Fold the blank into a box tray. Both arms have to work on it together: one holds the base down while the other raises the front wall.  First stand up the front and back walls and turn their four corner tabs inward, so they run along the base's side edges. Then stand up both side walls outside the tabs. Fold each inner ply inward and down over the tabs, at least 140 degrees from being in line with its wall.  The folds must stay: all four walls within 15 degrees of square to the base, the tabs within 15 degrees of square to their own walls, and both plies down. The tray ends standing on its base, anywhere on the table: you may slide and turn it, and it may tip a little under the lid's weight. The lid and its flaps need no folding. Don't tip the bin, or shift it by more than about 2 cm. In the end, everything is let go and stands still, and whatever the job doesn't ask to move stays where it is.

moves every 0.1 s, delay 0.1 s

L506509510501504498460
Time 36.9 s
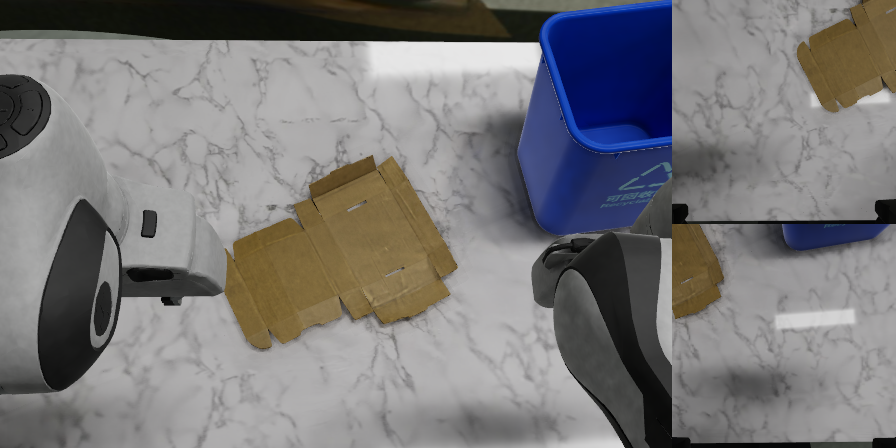C566 R567668300500600499600500498079e566581186 L455667303501600501600499500079e455580189

L513518521501509496460
L513519521501508496469
L511517521501507496490
L512515521502509496507
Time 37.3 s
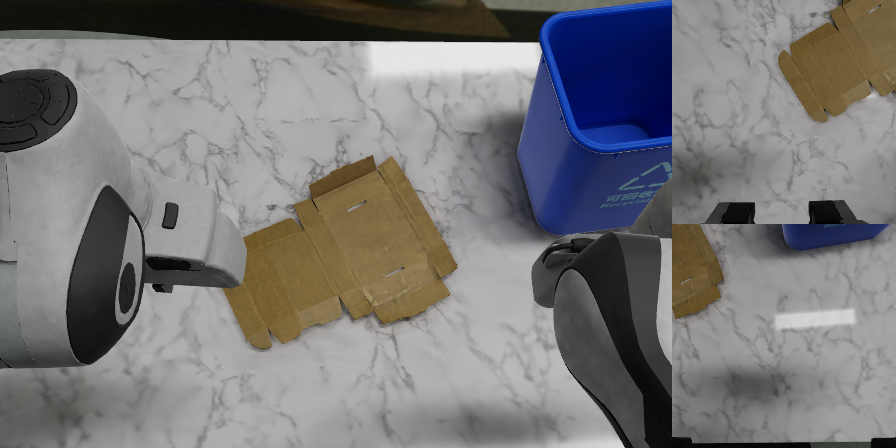C566 R567668300500600499600500498078e566581186 L459674310505600502599495490025e454577199

L516522526501510495500
L511517519500506497500
L509513518501506496500
L511514519502509496500
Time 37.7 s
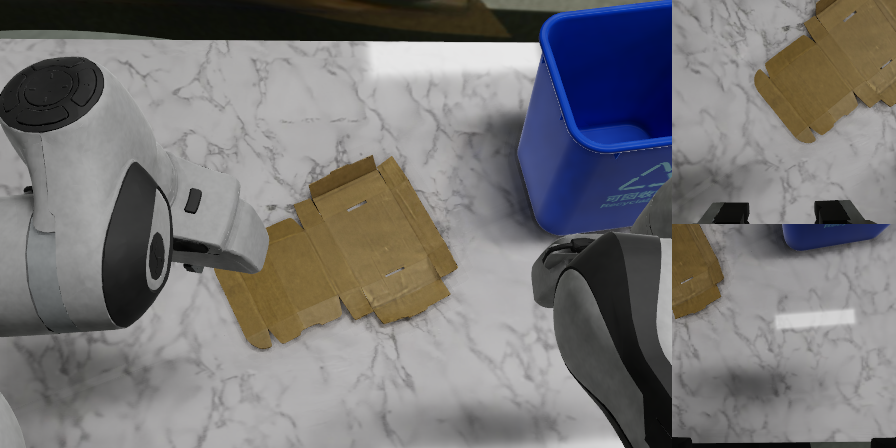C566 R567668300500600499600500498078e566581186 L464681318510599502597490478028e453574213

L516523527501510495500
L511518520500506497500
L510512518501506496500
L512513519502509495500
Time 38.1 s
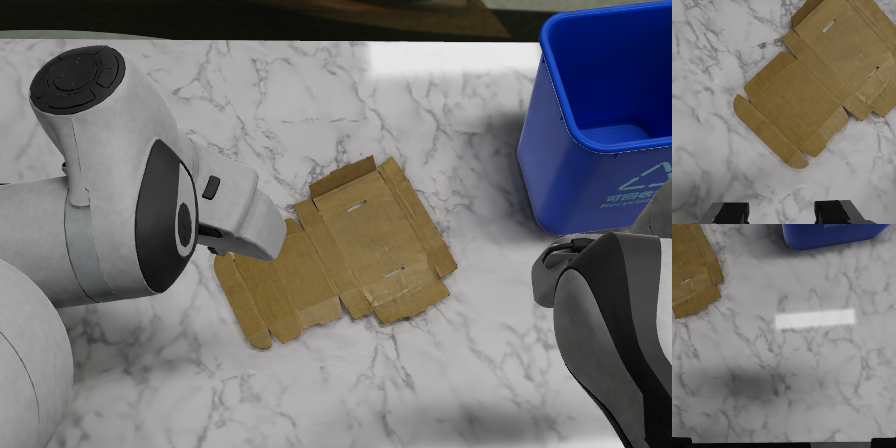C566 R567668300500600499600500498078e566581186 L469688326516599502593486467028e455574226

L517523526502511495500
L511519520501506497500
L509513518501506497500
L511513519501509496500
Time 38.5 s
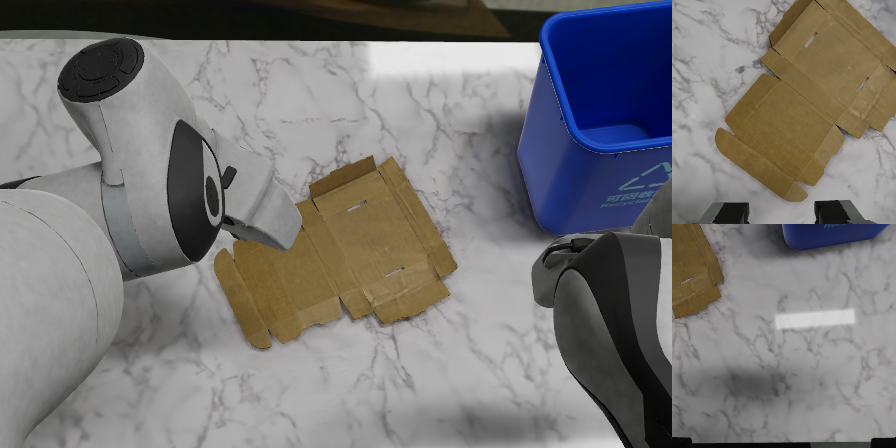C566 R567668300500600499600500498078e566581186 L474695334521598501588482456028e457576239

L516523526501510495500
L511519519500506497500
L510513518501506496500
L512513519502509495500
